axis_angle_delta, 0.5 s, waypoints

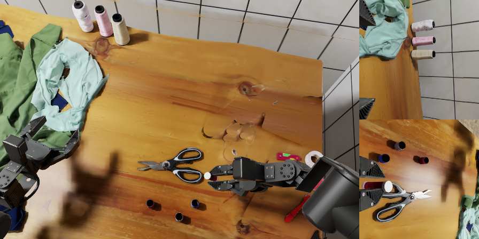R 367 -116 115, 4 68 -73, 99 6 11, 19. L 480 336 124, 94 -24 -26, -25 -97 -3, 108. Camera 150 -49 949, 41 5 -91, 12 -99 0

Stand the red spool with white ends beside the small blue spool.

right position: -10.9 1.2 -4.0; rotation: 0.95 0.20 -0.23 24.9; gripper: 0.6
left position: 0.0 0.0 0.0
